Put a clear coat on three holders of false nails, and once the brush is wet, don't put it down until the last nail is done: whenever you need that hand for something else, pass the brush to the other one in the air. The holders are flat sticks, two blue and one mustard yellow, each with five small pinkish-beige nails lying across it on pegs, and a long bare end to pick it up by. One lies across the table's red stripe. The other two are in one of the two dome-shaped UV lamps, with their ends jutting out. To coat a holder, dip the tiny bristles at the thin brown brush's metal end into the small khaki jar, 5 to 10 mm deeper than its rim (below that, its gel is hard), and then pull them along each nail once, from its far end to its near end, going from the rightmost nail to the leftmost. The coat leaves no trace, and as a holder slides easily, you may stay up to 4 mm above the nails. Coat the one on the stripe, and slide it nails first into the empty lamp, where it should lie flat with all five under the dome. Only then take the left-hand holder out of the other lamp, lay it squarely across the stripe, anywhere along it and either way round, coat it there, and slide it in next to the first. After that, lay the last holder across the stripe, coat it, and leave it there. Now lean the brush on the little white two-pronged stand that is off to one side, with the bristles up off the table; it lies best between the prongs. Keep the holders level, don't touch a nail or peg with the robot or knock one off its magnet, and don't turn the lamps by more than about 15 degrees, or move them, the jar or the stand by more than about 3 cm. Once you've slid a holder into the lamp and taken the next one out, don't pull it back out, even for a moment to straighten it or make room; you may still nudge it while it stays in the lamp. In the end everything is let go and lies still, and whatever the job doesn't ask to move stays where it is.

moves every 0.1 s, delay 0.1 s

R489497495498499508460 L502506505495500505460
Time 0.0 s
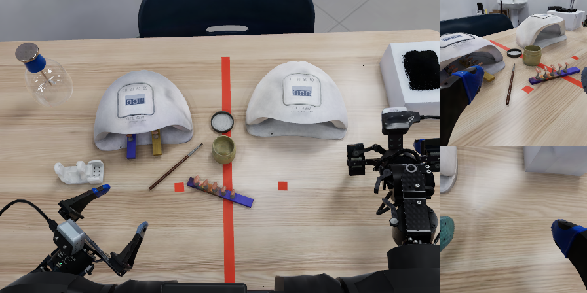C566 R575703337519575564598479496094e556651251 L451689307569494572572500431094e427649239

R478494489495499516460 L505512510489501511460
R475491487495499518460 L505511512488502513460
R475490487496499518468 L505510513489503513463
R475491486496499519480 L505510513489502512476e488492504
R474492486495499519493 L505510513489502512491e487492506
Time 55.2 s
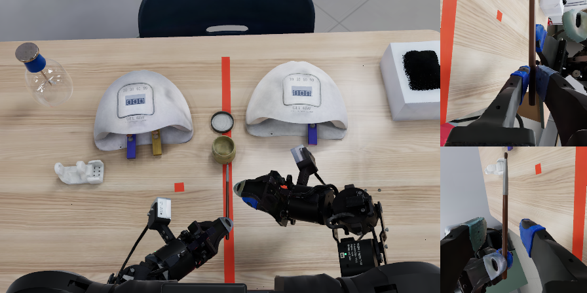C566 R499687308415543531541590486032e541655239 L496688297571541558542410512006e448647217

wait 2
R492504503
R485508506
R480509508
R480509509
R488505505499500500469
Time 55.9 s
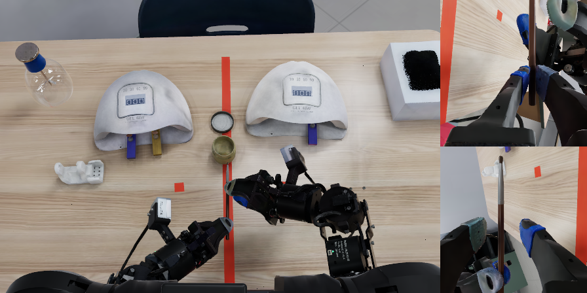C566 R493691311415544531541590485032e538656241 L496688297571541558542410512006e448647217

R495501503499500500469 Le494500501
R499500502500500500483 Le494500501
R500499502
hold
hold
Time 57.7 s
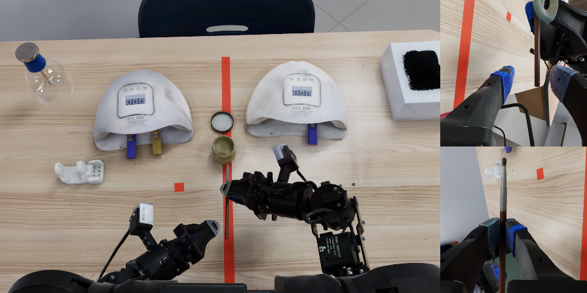C566 R492691311415543531541590485005e537656242 L488687295567546557549414512036e442644215

Re506499500 L482507517501500511500
L478512520501501515500
L481508520502500513500
L480510518501500513500
L477513521500501515500
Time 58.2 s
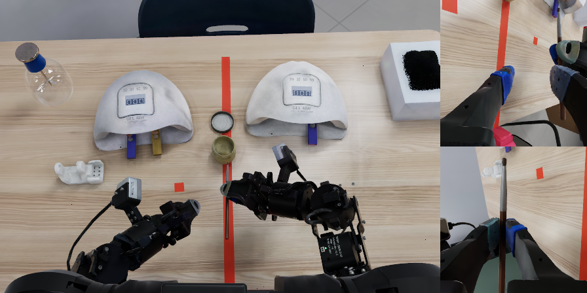C566 R492691311415544530541590485005e538656242 L477691305555559559568428509036e438648224

L481510518500500512500
L483510517500500512500
L480514519500501515500
L482510517501501512500
L482511516500501512500
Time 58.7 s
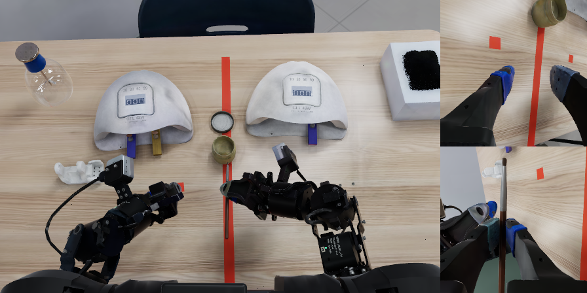C566 R492691311415543531541590485005e538656242 L468695315541569560582444507036e435651232

L478514519500501516500
L482510517500500512500
L482511516500500512500
L478514520500500516500
L481511517500500512500
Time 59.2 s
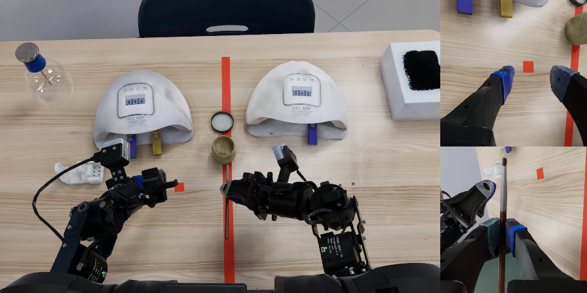C566 R492691311415543531541590485005e538656242 L457701325522576561595468506036e434653241

L483510515500500511500
L481511516500500513500
L482510517501500512500
L489507509500500507500
L492506506499500506500
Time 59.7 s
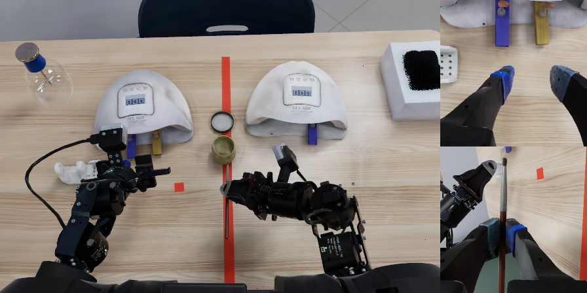C566 R492691311415543531541590485005e538656242 L450705332509578561599484505036e433653249

L491506508500500506500
L491506508500500506500
L493506506499500505500
L495504505500500504500
L496504505500500503500
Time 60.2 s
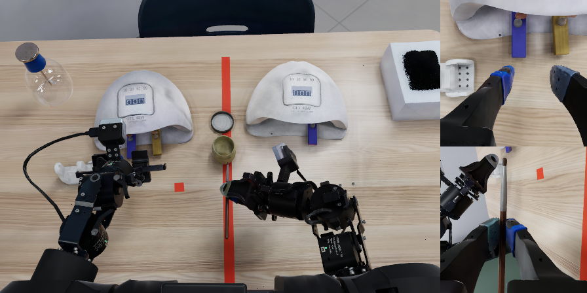C566 R492691311415543531541590485005e538656242 L446707336502579562600494504036e433653253

L496505504500500503500
L496504504500500503500
L497504503499500503500
L500502502
L502501500
